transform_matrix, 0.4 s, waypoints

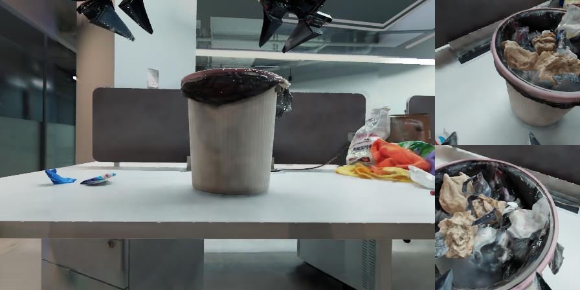R 452 -121 323, 75 40 -52, 46 -89 -1, 60. L 422 161 335, 75 -45 -49, -51 -86 1, 53. Camera -47 -18 112, 100 3 -1, 3 -100 2
right matrix: 0.470 0.462 0.752 0.452 0.232 -0.887 0.400 -0.121 0.851 -0.013 -0.524 0.323; gripper: 0.060
left matrix: 0.422 -0.512 0.748 0.422 -0.240 -0.859 -0.453 0.161 0.874 0.011 -0.485 0.335; gripper: 0.053

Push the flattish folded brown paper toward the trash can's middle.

right matrix: 0.540 0.482 0.690 0.528 0.254 -0.875 0.412 0.002 0.802 -0.047 -0.595 0.289; gripper: 0.059
left matrix: 0.421 -0.514 0.748 0.422 -0.241 -0.858 -0.454 0.161 0.875 0.011 -0.485 0.335; gripper: 0.054
